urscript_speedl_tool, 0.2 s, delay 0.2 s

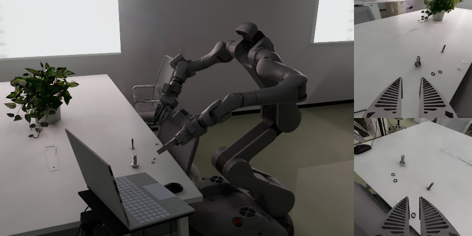R -104 690 1818, -43 76 -49, -84 -13 53, 25. L -63 686 1475, -69 65 31, 41 0 91, 46. Camera 829, 0 34 94, 100 0 0

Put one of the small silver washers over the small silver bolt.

speedl(in_tool([0.078, -0.098, 0.154, 0.38, -0.40, -0.46]), a=5) # right
rq_move(202) # right
speedl(in_tool([0.009, -0.004, -0.004, 0.01, 0.01, 0.01]), a=5) # left
rq_move(155) # left
